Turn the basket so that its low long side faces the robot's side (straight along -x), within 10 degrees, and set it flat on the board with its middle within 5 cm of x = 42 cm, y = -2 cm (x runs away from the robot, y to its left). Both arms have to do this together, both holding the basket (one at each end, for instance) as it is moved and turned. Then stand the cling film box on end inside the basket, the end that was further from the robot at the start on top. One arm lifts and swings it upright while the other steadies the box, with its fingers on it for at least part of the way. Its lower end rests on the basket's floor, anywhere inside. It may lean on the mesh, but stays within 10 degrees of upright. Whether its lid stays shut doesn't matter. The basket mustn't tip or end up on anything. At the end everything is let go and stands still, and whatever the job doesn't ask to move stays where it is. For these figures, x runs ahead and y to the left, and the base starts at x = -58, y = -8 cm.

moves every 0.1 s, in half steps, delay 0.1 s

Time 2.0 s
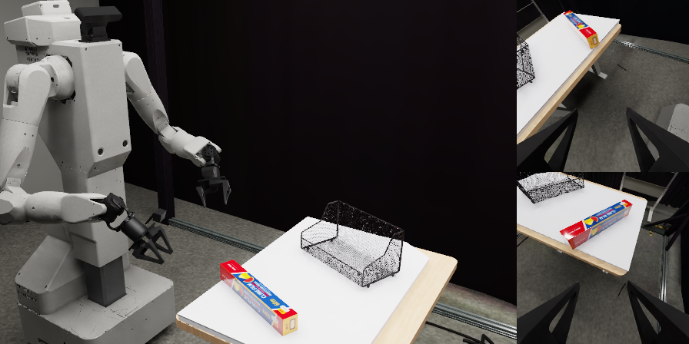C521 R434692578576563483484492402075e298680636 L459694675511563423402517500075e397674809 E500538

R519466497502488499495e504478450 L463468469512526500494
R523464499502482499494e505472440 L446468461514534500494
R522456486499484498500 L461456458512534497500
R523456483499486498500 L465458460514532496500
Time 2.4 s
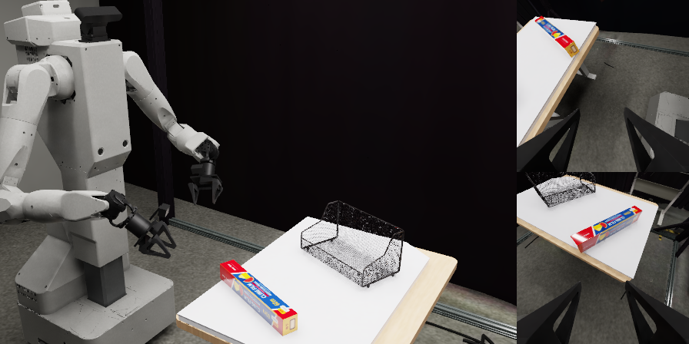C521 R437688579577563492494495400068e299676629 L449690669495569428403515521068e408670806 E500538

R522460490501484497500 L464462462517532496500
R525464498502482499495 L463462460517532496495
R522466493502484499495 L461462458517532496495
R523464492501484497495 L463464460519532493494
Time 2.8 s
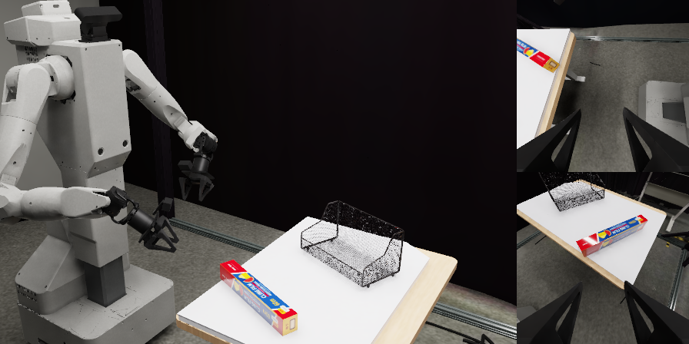C521 R441683579577564502505497400063e302671620 L439683663480576439411512544063e422665798 E500538

R523466492501484497500 L461466458519534493500e570466424
R515476493499492498500e506474465 L477472467513522494500e546478442
R513478494499492498500e506476468 L478474466511520495500e540478444
R511480495499490498500 L477480472511520495500
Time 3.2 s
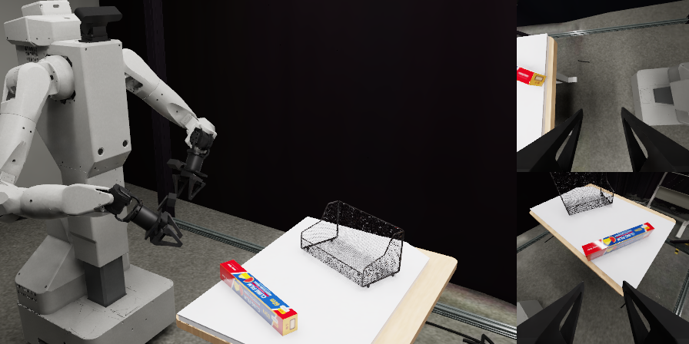C521 R445679578577563510514499401060e305667614 L433679658473583452421509561059e432660788 E500538

R512482497502490499500 L475484476511518495500
R513480494 L490482480504510495500
R511482495499496498494 L494486483504508495495
R509486499499494498494 L490494488507510496495
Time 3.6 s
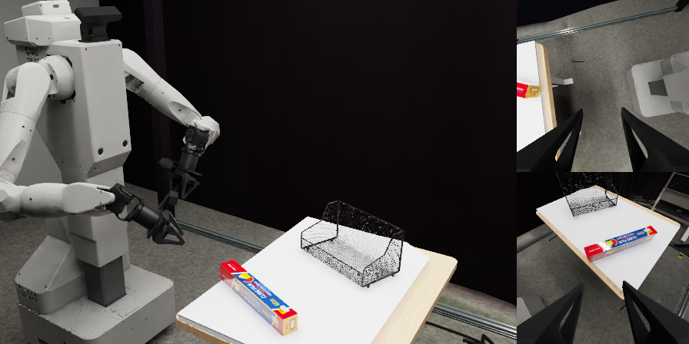C521 R446677578576563515519500402059e306664611 L429677654470587461428506569058e438656780 E500538

R509488499499494498500 L485496488508510497500
R508486495499496498500 L490490485503508498500
R508486497499496498500e503482479 L490490485503508498500
R509486499501494497500e502482477 L491492487505508497500
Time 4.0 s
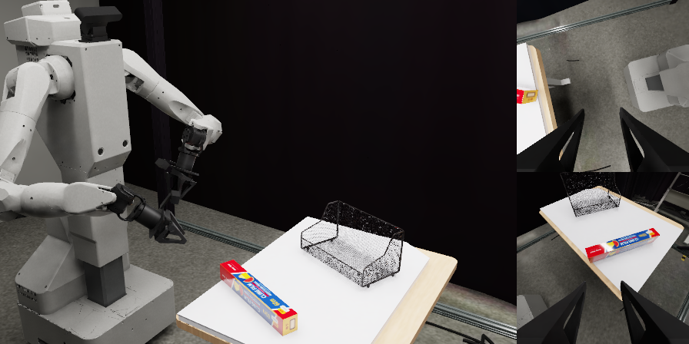C521 R447677579576563518523501403054e307663609 L427676653469589467432504574054e441654776 E500538

R507484496 L490494488505508497500
R504486491 L495494489
R503488498 L498496494
R503492501
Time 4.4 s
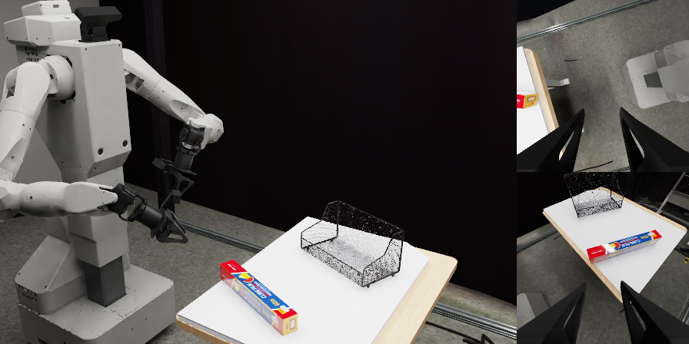C521 R448677578576562520525501403054e307661607 L425675651469590470435503576054e443652773 E500538

R503492501
R503492501
R502492499
R502494499
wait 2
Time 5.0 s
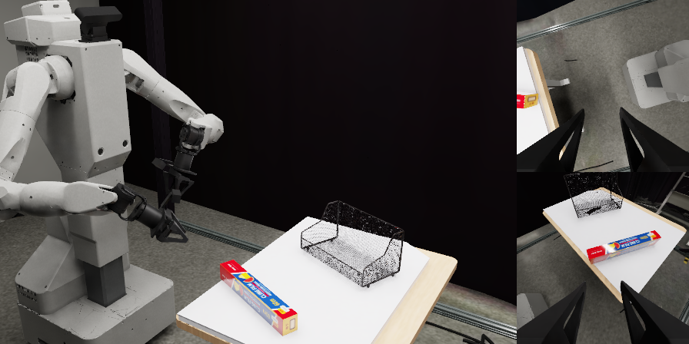C521 R448676578576562520525501403054e307661607 L426675651469590470435503576054e443652772 E500538

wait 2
B504503501
B509505501
B513508501
B516510501
B517511501
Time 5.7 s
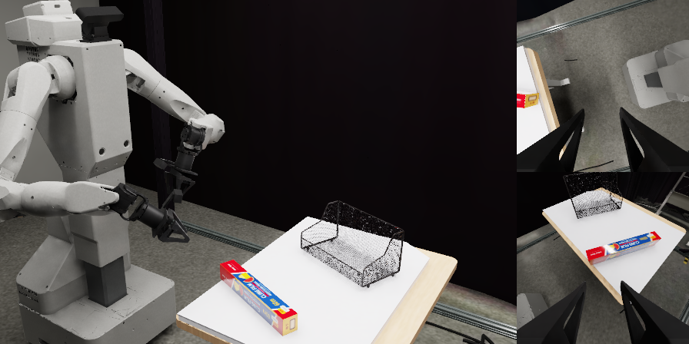C521 R449676578576562520525501403054e308661606 L427675651469590471435503576054e444652772 E500538

B517511502
B517511502
B517511502
B518511501
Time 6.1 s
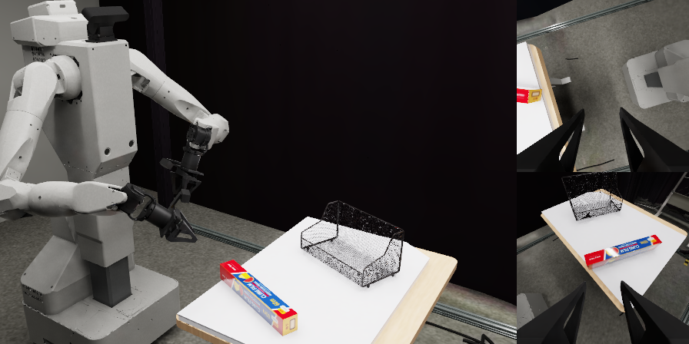C521 R455676578576562520525501403054e314661606 L432675651469590470435503576054e449652772 E500538

B518511501
B518511501
B518511502
B517511502
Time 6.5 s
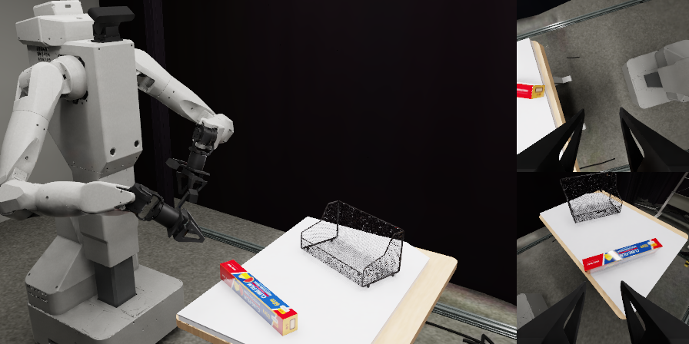C521 R460676578576562520525501403054e319661606 L437675651469590470435503576054e453652772 E500538

B517511502
B517511501
B517511501
B518511501
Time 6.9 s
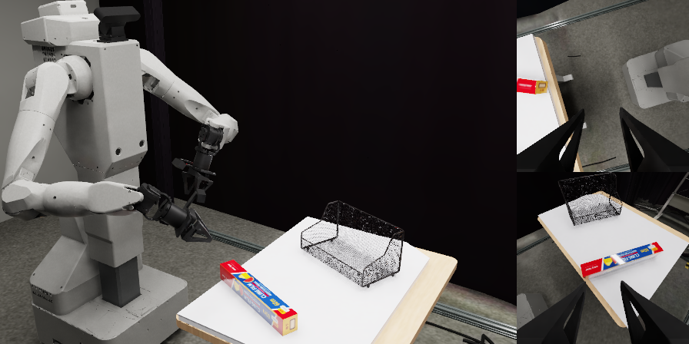C521 R465676578576562520525501403054e324661606 L442675652470590470435503576054e458652773 E500538

B518511501
B518511502
B517512502
B517512502
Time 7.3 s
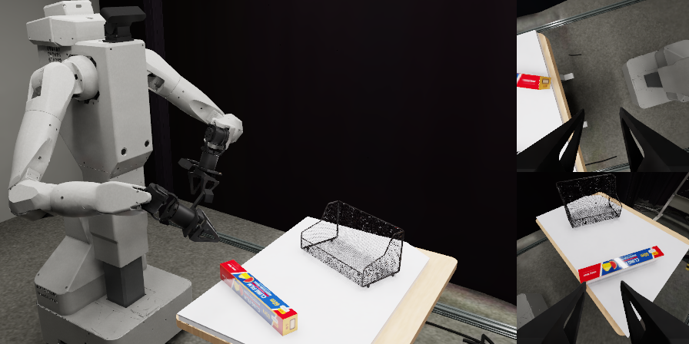C521 R471676578576562520526501403054e330661606 L448675652470590470435503576054e464652773 E500538

B517512501
B517511501
B518511501
B518511502
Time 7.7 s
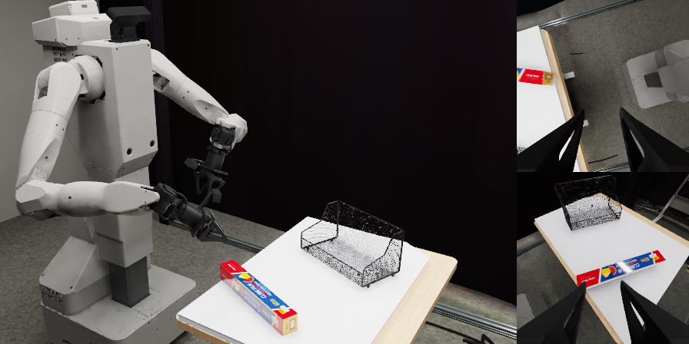C521 R476676579576562521526501403054e335661606 L452675652470590470435503576054e468652773 E500538

B518511502
B518511502
B517511501
B517511501
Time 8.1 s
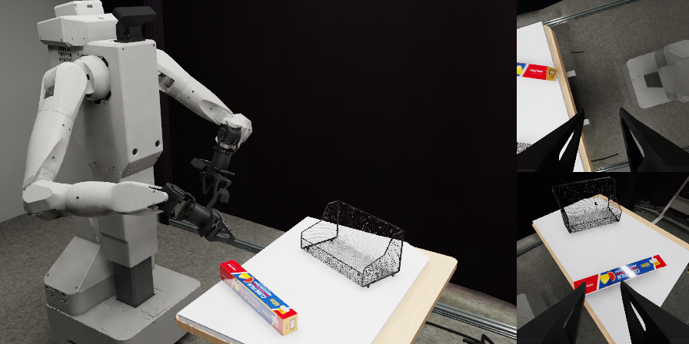C521 R482676579576562521526501403054e341661605 L458675652470590470434503575054e474652773 E500538

B517511501
B517511502
B517511502
B518511502
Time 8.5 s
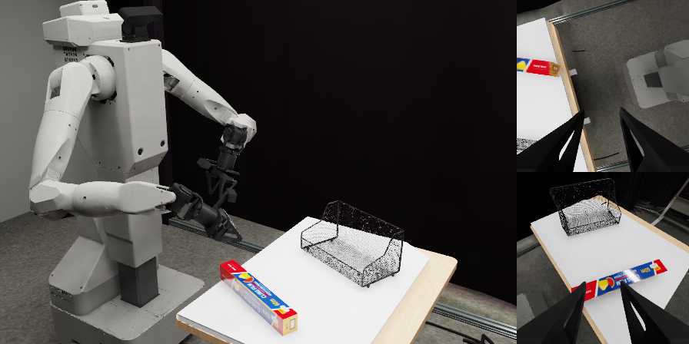C521 R487676579575562521526501404054e346661605 L463675652470590470434503575054e478652774 E500538

B518511501
B518511501
B518511501
B517511501
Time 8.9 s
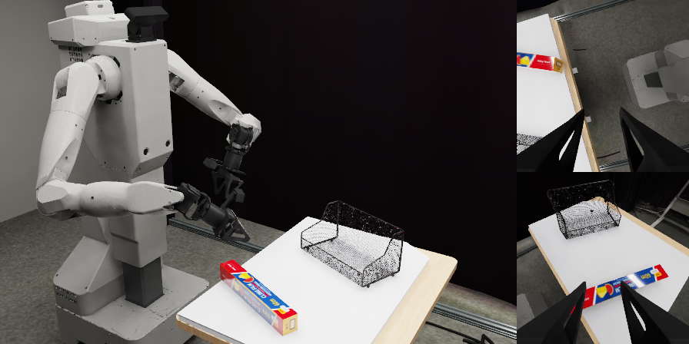C521 R492676579575562521527501404054e351661605 L468675652470590470434503575054e483652774 E500538

B517511502
B517511502
B517511502
B518511501
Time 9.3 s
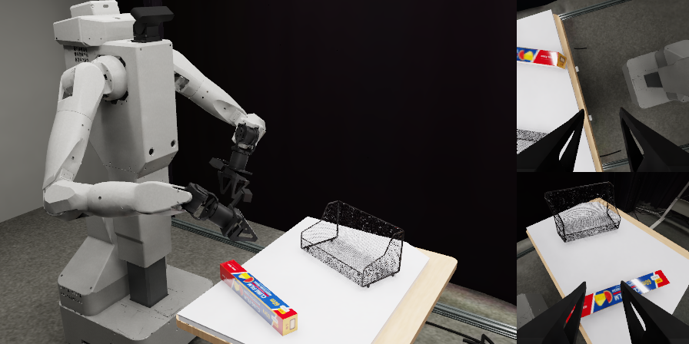C521 R498676580575562521527501404054e356661605 L474675653470590470434503575054e488652774 E500538

B518511501
B518511501
B517511501
B517512502
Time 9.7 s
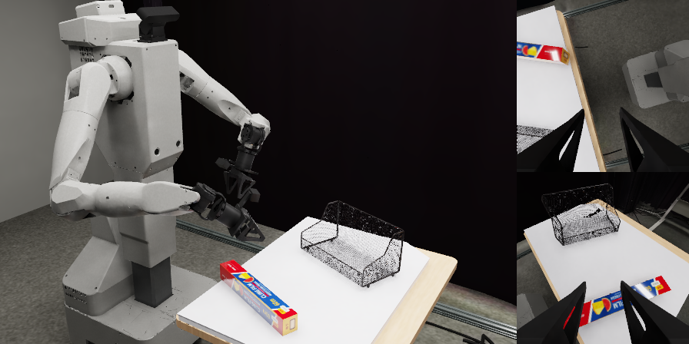C521 R502676580575562521527501404054e361661605 L478675653470590470434503575054e493652774 E500538

B517512502
B517511502
B518511501
B518511501
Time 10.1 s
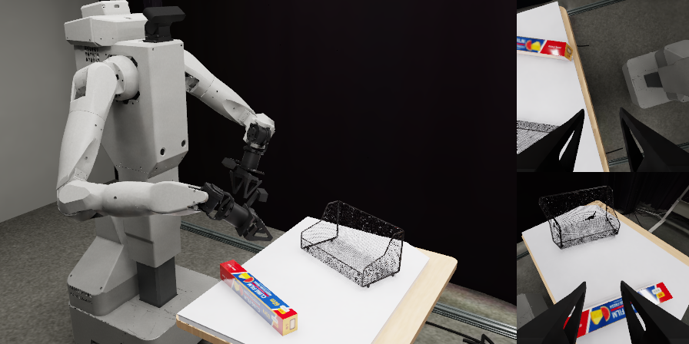C521 R508676580575562522527501404054e367661605 L484675653470590470433503575054e498652775 E500538

B518511501
B518511501
B517511502
B517511502
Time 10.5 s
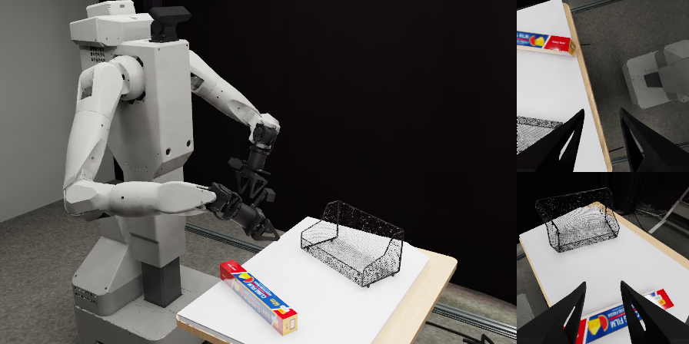C521 R514676581575562522527501404054e372661605 L489675653470590470433503575054e503652775 E500538

B517511502
B517511501
B518511501
B518511501
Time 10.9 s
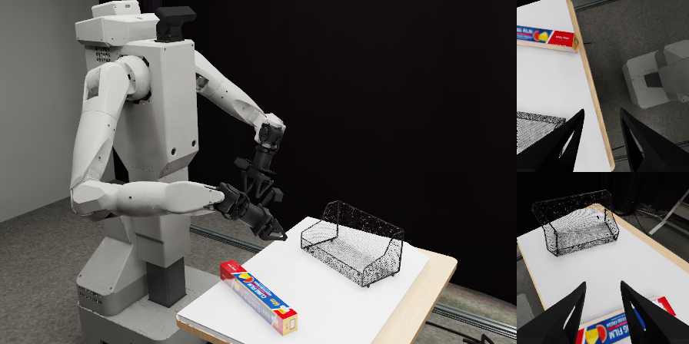C521 R519676581575562522528501404054e378661605 L494675654470590470433503574054e508652775 E500538

B518511501
B517511502
B517511502
B517511502
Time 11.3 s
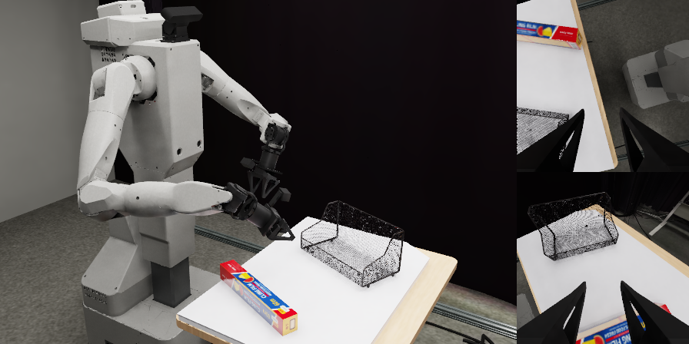C521 R524676581575562522528501404054e382661605 L499675654470590470433503574054e512652775 E500538

B517511501
B518511501
B518511501
B518511501
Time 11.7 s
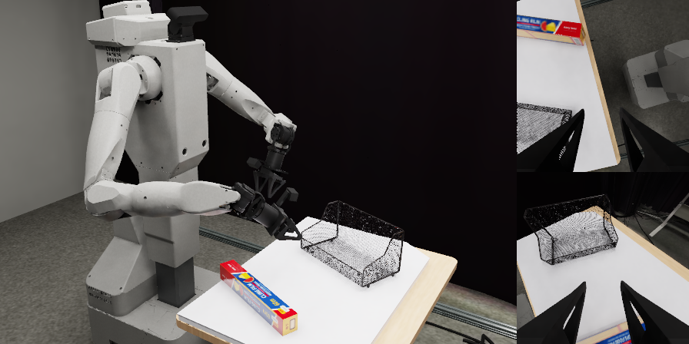C521 R530676582575562522528501404054e388661605 L505675654470590469433503574054e517652776 E500538

B518512502
B517512502
B517512502
B517511501
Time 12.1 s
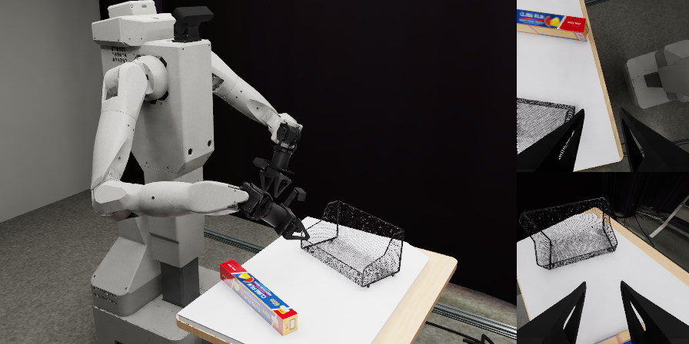C521 R535676582575562523528501404054e393661605 L509675654470590469433503574054e522652776 E500538

B517511501
B518511501
B518511502
B518511502
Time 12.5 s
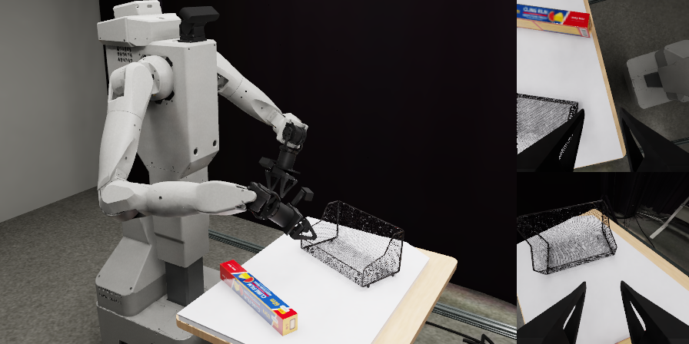C521 R540676582575562523529501404054e399661605 L515675655471590469432503574054e527652776 E500538

B518511502
B517511501
B517511501
B517511501
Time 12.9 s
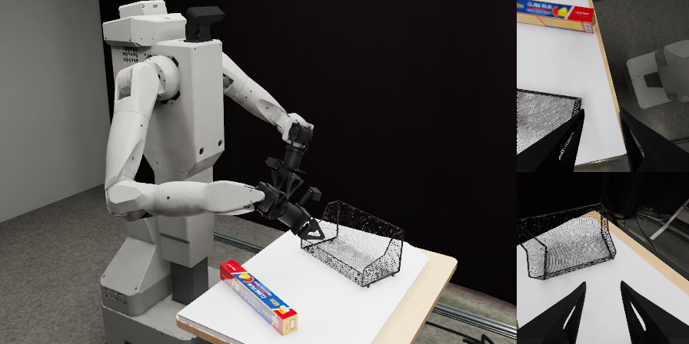C521 R546676583575562523529501404054e404661605 L520675655471590469432503574054e532652777 E500538

B517511502
B518511502
B518511502
B518511501
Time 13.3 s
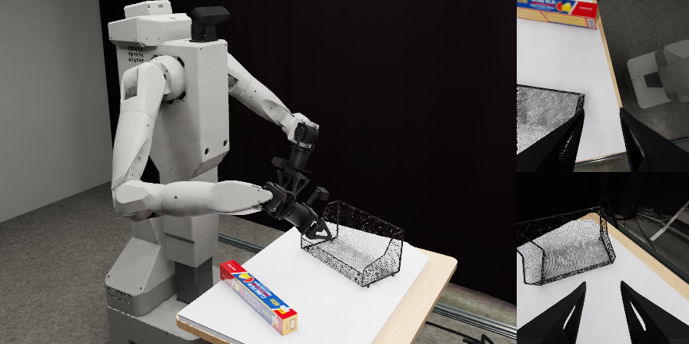C521 R551676583575562523529501404054e409661605 L525675655471590469432503573054e537652777 E500538

B518511501
B517511501
B517511501
B517511502
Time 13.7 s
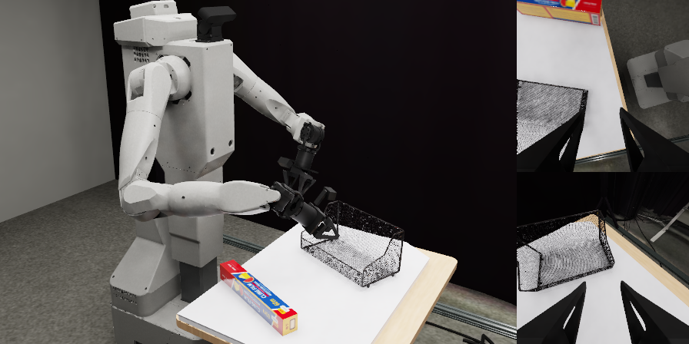C521 R556676583575562523529501404054e415661605 L530675656471590469432503573054e542652777 E500538

B517511502
B518511501
B518511501
B518511502
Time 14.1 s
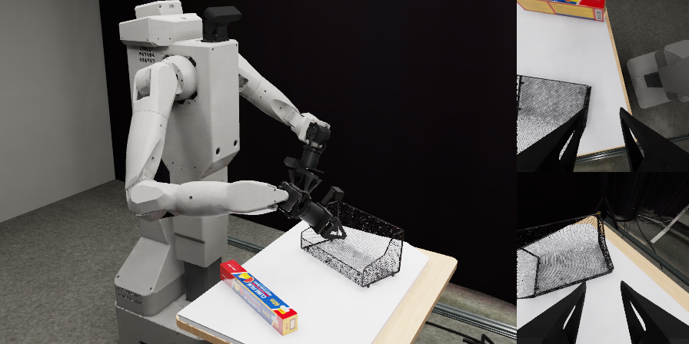C521 R562676584575562523530501404054e420661605 L536675656471590469432503573054e547652778 E500538

B518511502
B517511502
B517511501
B517511501
